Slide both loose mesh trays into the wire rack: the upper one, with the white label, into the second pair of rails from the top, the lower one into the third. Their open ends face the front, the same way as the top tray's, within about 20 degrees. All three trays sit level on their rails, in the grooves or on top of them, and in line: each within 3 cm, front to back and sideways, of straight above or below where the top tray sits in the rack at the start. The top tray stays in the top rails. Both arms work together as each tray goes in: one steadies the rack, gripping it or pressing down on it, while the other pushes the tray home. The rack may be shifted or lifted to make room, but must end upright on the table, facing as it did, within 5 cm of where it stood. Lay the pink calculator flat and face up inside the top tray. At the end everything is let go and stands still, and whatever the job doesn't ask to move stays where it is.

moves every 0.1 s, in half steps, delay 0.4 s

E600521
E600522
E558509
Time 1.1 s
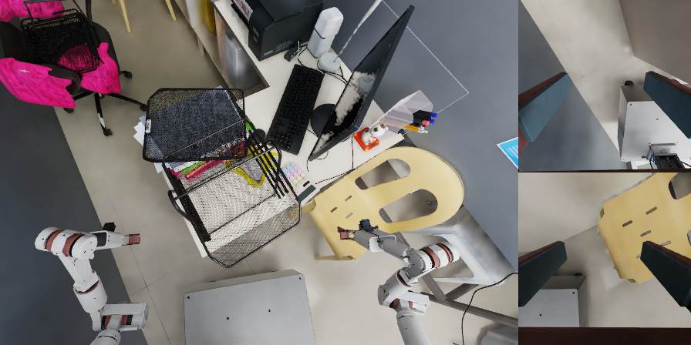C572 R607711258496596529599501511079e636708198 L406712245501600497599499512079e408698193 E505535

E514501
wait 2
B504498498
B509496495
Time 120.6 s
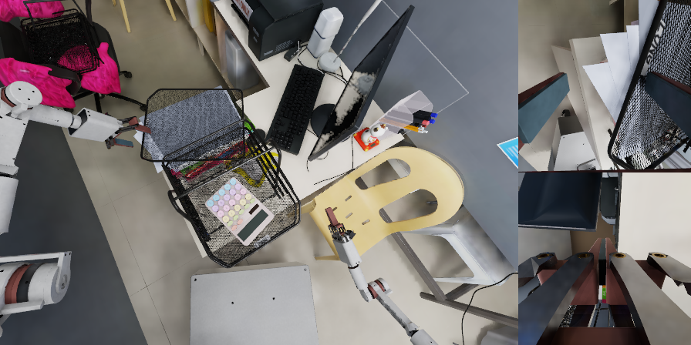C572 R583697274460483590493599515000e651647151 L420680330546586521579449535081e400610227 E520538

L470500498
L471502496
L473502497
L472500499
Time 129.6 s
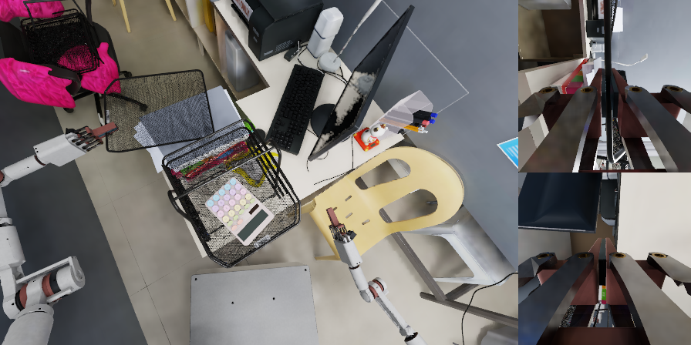C572 R585698274461484591493599515000e669683135 L401667334582502557501400501005e379662213 E520538

L494480504501492498497
L494480504500492500497
L493476506500492500497
L493472506500492500497
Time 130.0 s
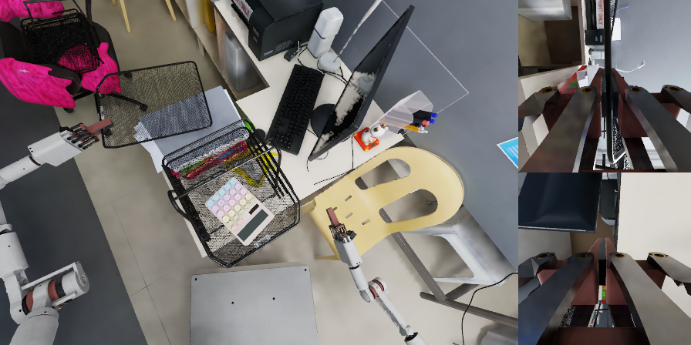C572 R585698274461484591493599515000e669683135 L400662335579502562501400501004e379665210 E520538

L493472506500492500497
L493474506500492500497
L497486503
L500496500
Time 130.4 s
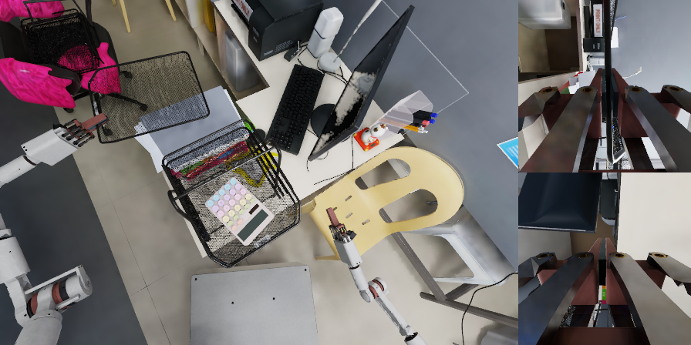C572 R585698274461484590493599515000e669683135 L398657337574502567501400501004e380668207 E520538

hold
hold
hold
L499498502e504502500
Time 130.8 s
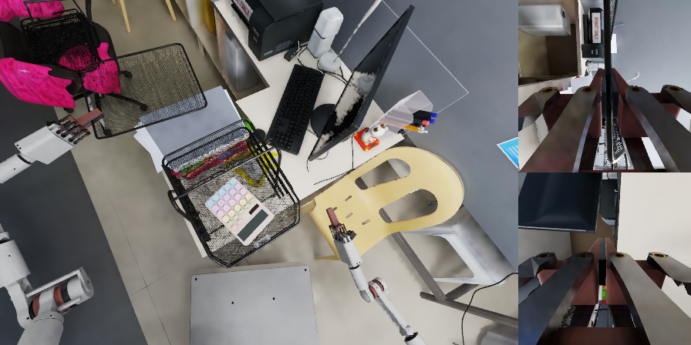C572 R585698274461484590493599515000e669683135 L397654338572502570501400501005e380669206 E520538

L496496509502494501497e512506503
L490492518501488503497e524514504
L483490523500482504497e536518507
L472486529502476505497e547522507
L459482528503470503497e557524510
L443478525504464502497e566526509
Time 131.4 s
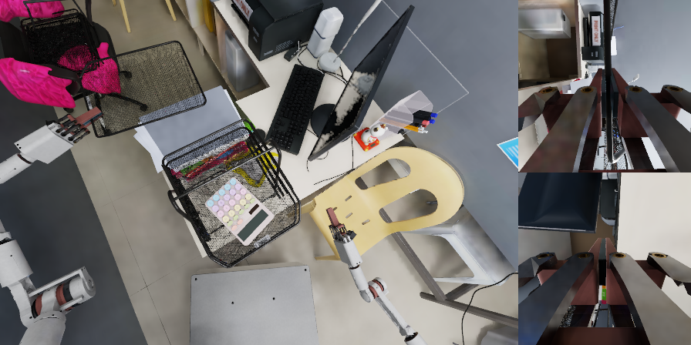C572 R585698274461484590493599515000e669683135 L396654340568503573502400501005e384671207 E520538

L427476516504460502497e570524509
L413476505504456500497e575522509
L399478491503452497497e577520508
L392484477503452497497e578516506
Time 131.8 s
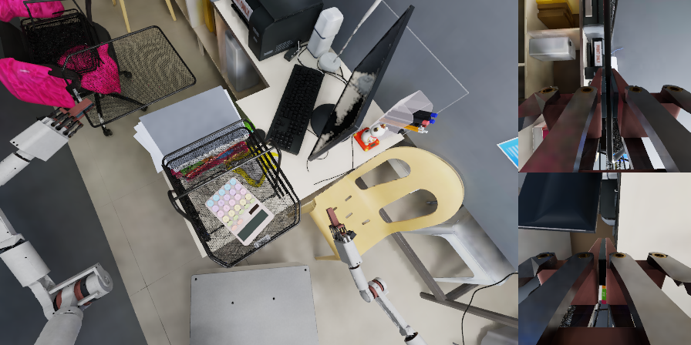C572 R585698274461484590493599515000e669683135 L387651346550504586506400501004e394675208 E520538

L389488460503452497497e575512504
L391494446502452495497e571510503
L399498436500456496497e565508500
L413504434500462496497e556504501
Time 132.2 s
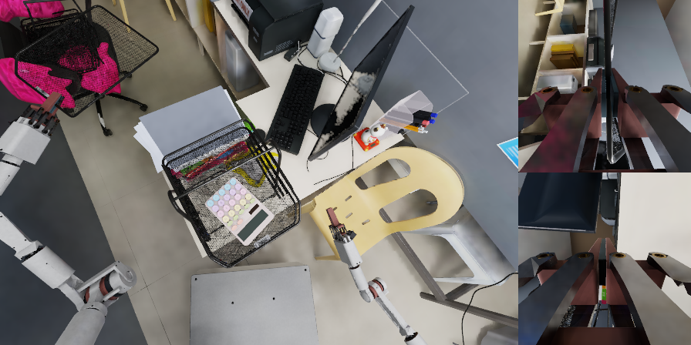C572 R585698274461484591493599515000e669683135 L368647345522502598505400501004e408679210 E520538

L429504438500468496497e548502501
L447506451499476497497e535500500
L472504470501486498497e520500500
L491500490e507500499
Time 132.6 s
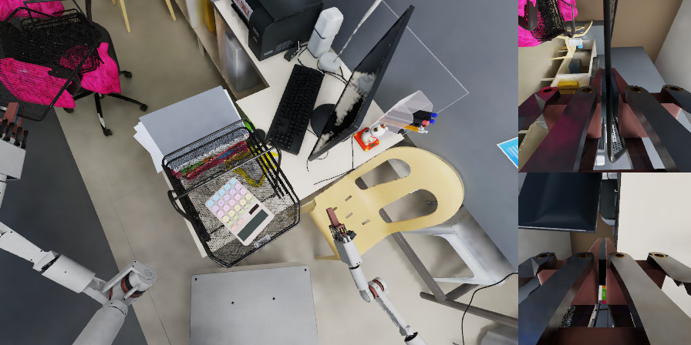C572 R585698274461484591493599515000e669683135 L343646332485501599502400501004e423682210 E520538

hold
hold
hold
hold
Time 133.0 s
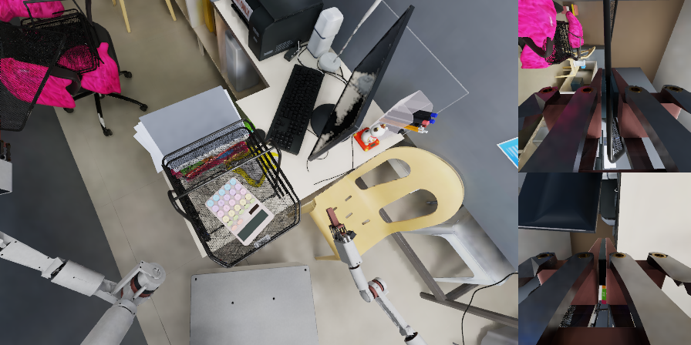C572 R584698274461484590493599515000e669683135 L335648325473501596499400501005e429682210 E520538

B499496500
B497492500
B495487501
B494484501
B493482501
B493482501
B493481501
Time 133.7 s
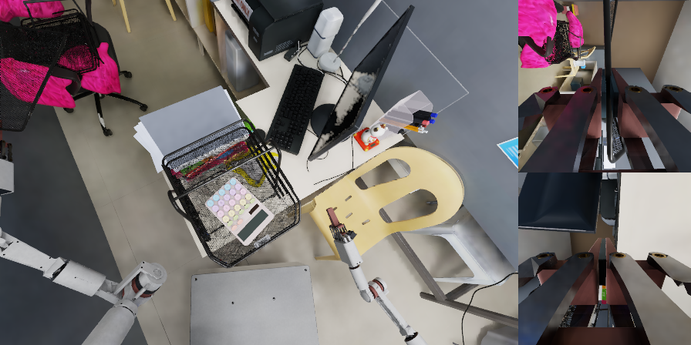C572 R585698273461484590493599515000e670683135 L336648325473501596499400501005e430682209 E520538

B493481501
B493481501
B493481501
B493482502
